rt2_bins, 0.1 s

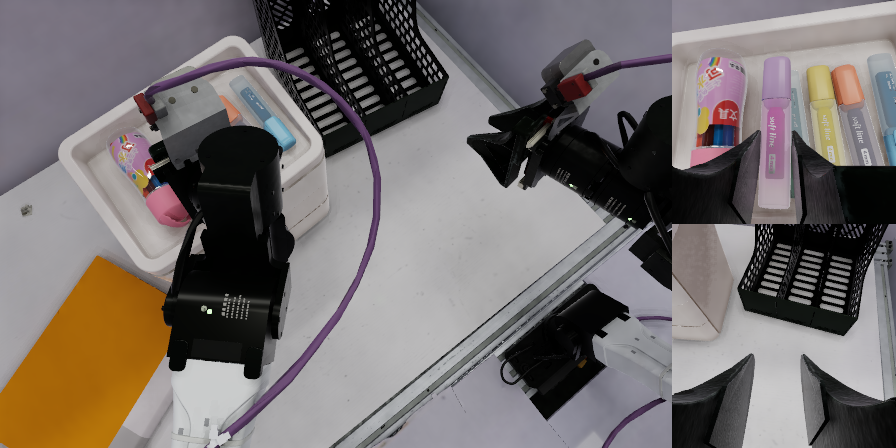R 304 -294 279, 95 11 -29, 12 -99 0, 36. L 475 10 293, 94 0 -35, -4 -99 -11, 24. Camera 211 0 753, 22 -16 -96, -60 -80 -1

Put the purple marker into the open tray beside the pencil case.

0 128 128 128 128 128 128 143 128 128 126 128 128 128 255
